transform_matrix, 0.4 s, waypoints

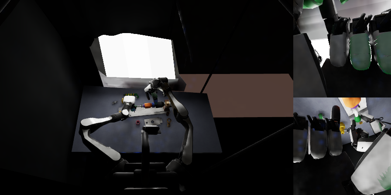R 518 -35 166, -67 16 -72, -70 -46 55, 92, tips 25 134 70, 27 14 79, 19 75 5, 35 73 -7, 50 72 -24. L 503 120 84, 19 -65 -73, 98 15 12, 22, tips 39 -102 66, 38 -54 68, 19 -76 8, 34 -74 -5, 46 -74 -24. Camera -182 24 1294, 54 -1 -84, 0 -100 1
right matrix: 0.241 -0.701 -0.671 0.518 -0.876 -0.455 0.161 -0.035 -0.418 0.548 -0.724 0.166; gripper: 0.092; thumb: 0.025 0.134 0.070; index: 0.027 0.014 0.079; middle: 0.019 0.075 0.005; ring: 0.035 0.073 -0.007; little: 0.050 0.072 -0.024
left matrix: -0.027 0.981 0.190 0.503 0.744 0.147 -0.652 0.120 -0.668 0.124 -0.734 0.084; gripper: 0.022; thumb: 0.039 -0.102 0.066; index: 0.038 -0.054 0.068; middle: 0.019 -0.076 0.008; ring: 0.034 -0.074 -0.005; little: 0.046 -0.074 -0.024

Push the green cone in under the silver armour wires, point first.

right matrix: 0.241 -0.702 -0.670 0.518 -0.876 -0.454 0.161 -0.036 -0.418 0.549 -0.724 0.165; gripper: 0.095; thumb: 0.025 0.133 0.071; index: 0.027 0.015 0.079
left matrix: -0.011 0.986 0.164 0.501 0.716 0.123 -0.688 0.086 -0.698 0.110 -0.707 0.087; gripper: 0.000
